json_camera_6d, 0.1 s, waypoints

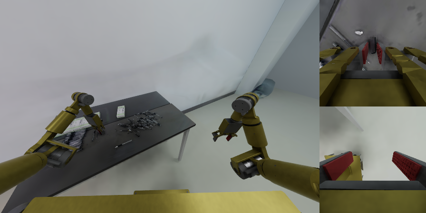R 432 239 634, 3 79 61, 100 -4 0, 83. L -489 219 756, 2 80 60, 95 17 -26, 20. Base. Camera 637, -2 -80 -60
{"right": {"position": [0.432, 0.239, 0.634], "rotation": [-0.025, -0.613, 0.790, 0.999, -0.041, 0.000], "gripper": 0.083}, "left": {"position": [-0.489, 0.219, 0.756], "rotation": [0.314, -0.577, 0.754, 0.949, 0.173, -0.262], "gripper": 0.020}, "base": [0.000, 0.000, 0.000]}

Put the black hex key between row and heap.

{"right": {"position": [0.432, 0.239, 0.634], "rotation": [-0.025, -0.613, 0.790, 0.999, -0.041, 0.000], "gripper": 0.083}, "left": {"position": [-0.491, 0.205, 0.743], "rotation": [0.319, -0.572, 0.756, 0.948, 0.184, -0.261], "gripper": 0.023}, "base": [0.000, 0.000, -0.001]}
